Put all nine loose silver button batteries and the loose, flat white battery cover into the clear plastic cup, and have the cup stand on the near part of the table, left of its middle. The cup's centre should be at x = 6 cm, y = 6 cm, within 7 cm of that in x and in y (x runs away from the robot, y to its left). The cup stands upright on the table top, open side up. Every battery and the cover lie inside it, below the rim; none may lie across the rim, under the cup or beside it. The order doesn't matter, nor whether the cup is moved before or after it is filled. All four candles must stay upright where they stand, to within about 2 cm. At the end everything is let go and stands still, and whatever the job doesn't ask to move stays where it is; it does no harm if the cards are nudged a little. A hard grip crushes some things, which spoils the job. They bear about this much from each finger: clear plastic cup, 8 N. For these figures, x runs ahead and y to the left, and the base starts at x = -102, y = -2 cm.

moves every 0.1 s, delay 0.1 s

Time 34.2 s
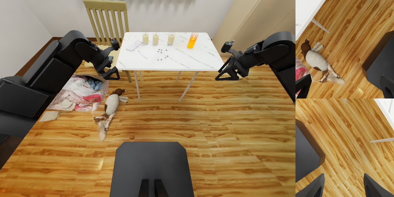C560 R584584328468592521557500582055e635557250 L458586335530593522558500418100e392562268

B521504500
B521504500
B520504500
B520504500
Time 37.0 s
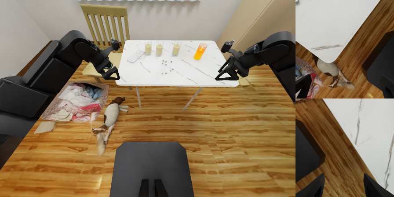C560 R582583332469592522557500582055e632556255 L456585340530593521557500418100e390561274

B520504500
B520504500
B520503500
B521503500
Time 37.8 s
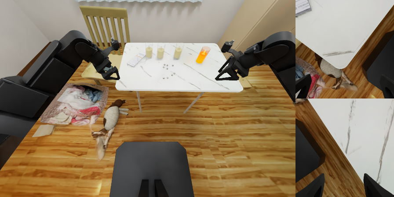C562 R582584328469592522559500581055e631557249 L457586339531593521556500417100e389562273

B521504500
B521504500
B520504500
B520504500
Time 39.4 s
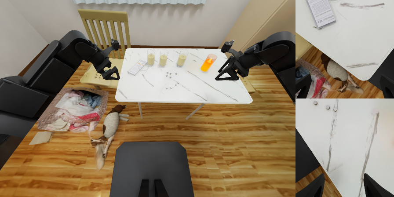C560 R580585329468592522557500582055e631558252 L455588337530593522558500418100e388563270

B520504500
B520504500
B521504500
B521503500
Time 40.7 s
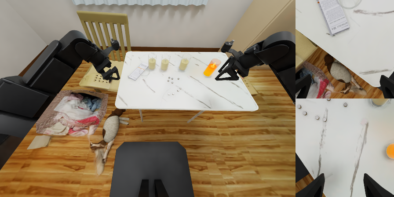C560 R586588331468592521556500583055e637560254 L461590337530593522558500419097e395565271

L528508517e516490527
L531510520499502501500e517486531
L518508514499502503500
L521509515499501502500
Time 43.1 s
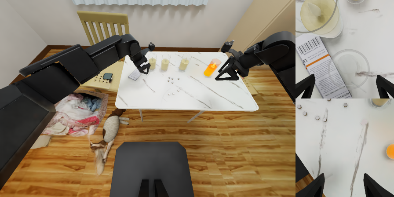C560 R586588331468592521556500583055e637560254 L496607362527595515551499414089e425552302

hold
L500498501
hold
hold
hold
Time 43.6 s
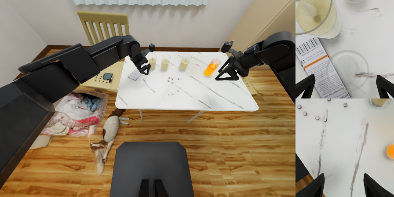C560 R586588331468592521556500583055e637560254 L496608362526595515551500414089e425551302

hold
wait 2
L503504499
L506509498501501501500
L507517498
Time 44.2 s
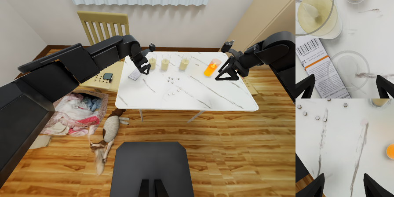C560 R586588331468592521556500583055e637560254 L496608362526595516551501414089e426551303

L508522497
L503522497498500500495
L499519496497500500495
L498512498498499501493
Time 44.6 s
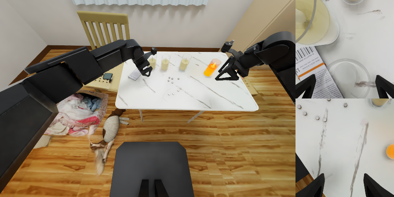C560 R586588331468592521556500583055e637560254 L498612362527595517550501413085e428553303

L500508498499499501493
L502507497499500500493
L502507496499501500493
L502507497499500500493
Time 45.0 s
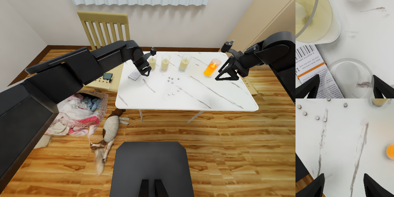C560 R586588331468592521556500583055e637560254 L498613363526595517550501414074e428553303

L501507497499500500493
L501505497499500500494
hold
hold
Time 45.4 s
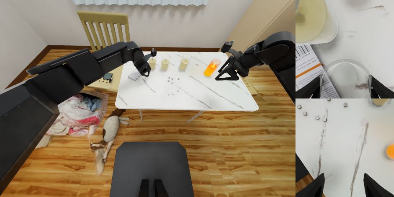C560 R586588331468592521556500583055e637560254 L498615362526595516550501414064e429554303

hold
L500496500
L500491500
L501484500
L501477501
L503477501
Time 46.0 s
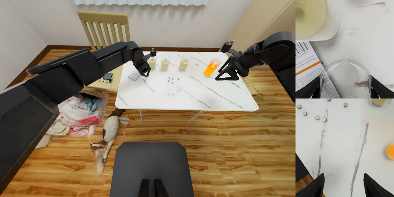C560 R586588331468592521556500583055e637560254 L498614361524596514551500414064e429553303

L503476504503501498500
L500482504
L499487503
L499488503
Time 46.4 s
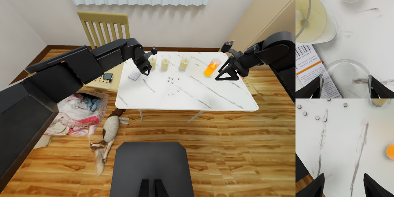C560 R586588331468592521556500583055e637560254 L499611361524596515550500413064e428552303

L500488503
L500488503
L500488503
L500491503
L500495501
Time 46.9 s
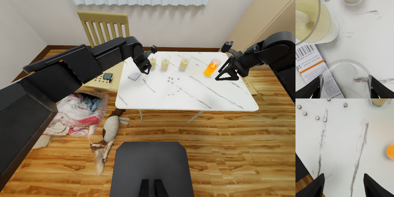C560 R586588331468592521556500583055e637560254 L499609362525595516550501413064e428552303

hold
hold
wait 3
L503500496
L507500491
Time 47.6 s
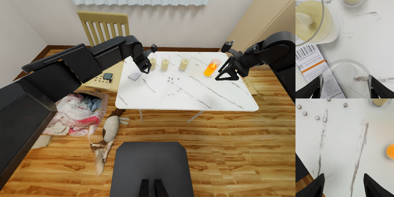C560 R586588331468592521556500583055e637560254 L499608362526595516550501414064e427551303

Re508483501 L516502481
Re510478501 L522505472
R508498498499500497500 L526508465
R502496501 L529508464499503499500
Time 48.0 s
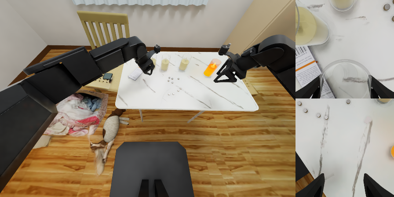C560 R586590330469593519555501583055e639556254 L503607356525595517553501415064e427553303

R498498502e507480502 L520505476499503500500
R499499501e509474502 L523505475499503500500e508501503
R506501497499500497500 L525506472e510502503
R500502498 L525511469500505501500
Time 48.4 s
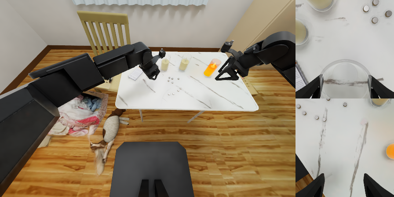C560 R587588331469593521556500583055e641551254 L510608348525595517554500416064e428556302

R495502499 L525513473500504499500
R497502499e506479503 L515522479
Re506476503 L510525484498503501500
R507498499 L506519491e506502501
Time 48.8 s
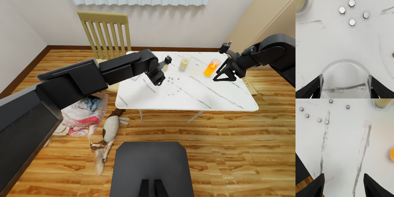C560 R585589330468592520556502583055e642548255 L516611341527595517552500414064e431559302

R501499501 L504515495e505499502
R498500501 L501511497
Re503486502 L501506501
R499499501e503485503 L501505502500499501536
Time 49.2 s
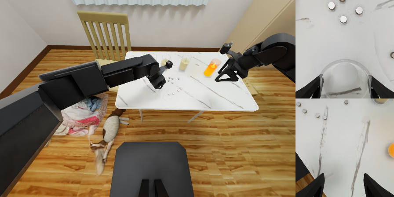C560 R586589330468593520556501583055e643545255 L517614338527595516550500413064e432559302

R504500499 L501504503500499501536
R501501499 L501498502500500501522
R499502499 L501493503500499501500
L501479503
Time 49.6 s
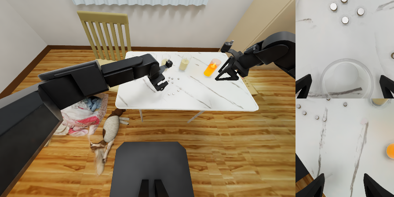C560 R586588330469593521556500583055e643542255 L517614339527595516551500414099e432558302

Re502489501 L501469502500499500500e498480508
R501498501e502488501 L504474502e498481507
R503498500 L492479498
L480485489500500501500
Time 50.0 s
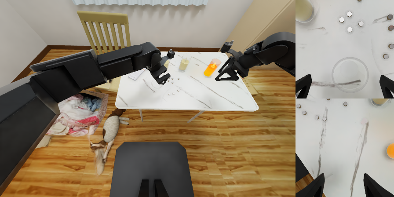C560 R586588331469593521556500583055e644540256 L517602341527595517553501415099e430552304

R498502500 L480486489
R495505507501506501476 L479489488e476486494
R491511513502511502476 L475491486500500499500e472485491
R489511512502509501487 L470497486
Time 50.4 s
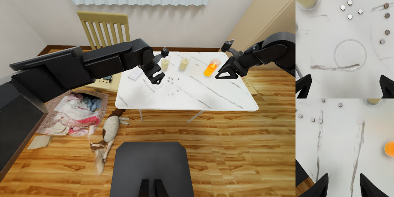C560 R587588333470592525563500578037e643540256 L508597337527595517554500416099e422549301

R481517514501509502500 L471501483500500500500
R480518521502511502500 L472501480
R479518519501508502500 L473503481e474492485
R482519520501509502500 L473503481499499500500e475490485
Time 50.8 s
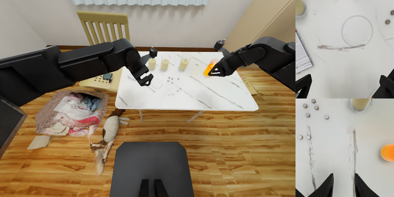C560 R581593340472591532574499567029e640546260 L496595332527594519555501416099e409545296

R486522524501513502500 L471501481
R486522520501511501500 L474499483
R484524519501510501500 L473500484
R486524520501512502500 L473500482500500500500
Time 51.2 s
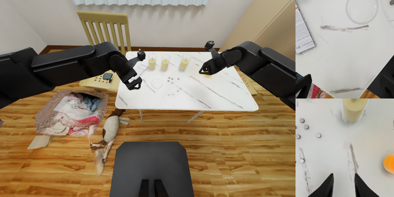C560 R576597348476589538583499555029e635553266 L485594327527594519557501418099e400541289

R487524518500511502500 L472500483
R489525514499505500500 L479502485
R493523511 L486502487
R497521510 L487502490499500499500
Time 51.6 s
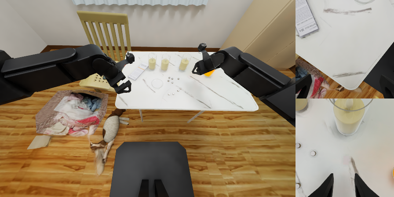C560 R571605355479588543590501543029e628560271 L474593321526594520557502418099e391538280

R498517509 L489502491
R497514508 L491503492
R497511506 L495503493
R498510505 L496504494
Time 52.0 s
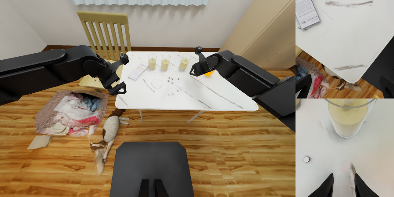C560 R571610357479588542590501543029e626562273 L470592319527594520557502418099e387536276

R498510505 L495503494499499499500
R498511505 L494503494
R497511505 L494503494
R497509504 L497504495
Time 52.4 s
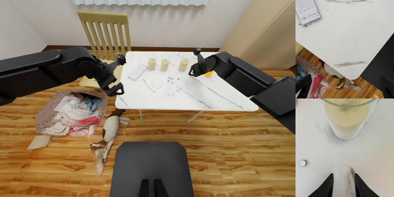C560 R570613359479588543591501542029e624562274 L467592318527594521558501418099e385535274

R498506503 L499504496
R499504502 L501504496
R498504502 L501504497
R498504502 L501504497
